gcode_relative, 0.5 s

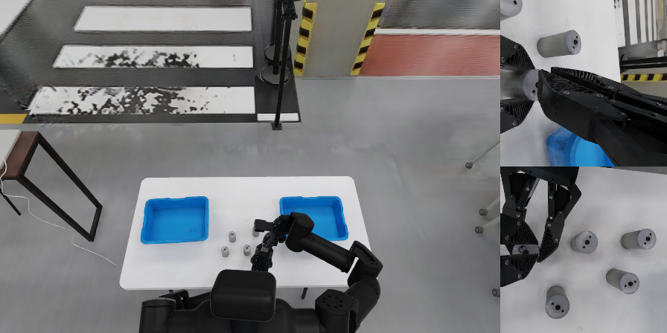R 406 -100 97, 0 34 -94, 100 0 0, 11. L 407 -102 40, 85 -24 -46, -26 -96 0, 35. Camera -91 -1 1458, 56 -2 -83, -1 -100 1

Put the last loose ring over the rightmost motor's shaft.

T1 G91 G1 X-0.3 Y-0.6 Z-5.4 A0.0 B0.0 C0.0 S5.3
T2 G91 G1 X0.0 Y0.0 Z0.0 A0.0 B0.0 C0.0 S27.1
